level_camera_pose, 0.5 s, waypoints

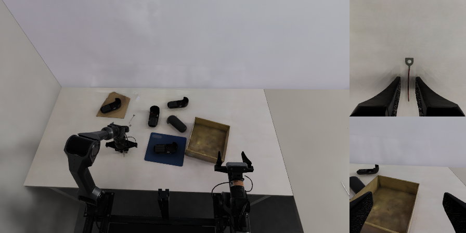R 276 846 345, 4 17 98, 100 -4 -3, 100. L -259 1041 443, 0 100 -2, 100 0 -1, 20. Camera 1053, 2 84 54, 100 -2 0
R569711336504517598600496497100 L435760361500600498600500499020

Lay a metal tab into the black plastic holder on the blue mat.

L436761361500600499600500499000
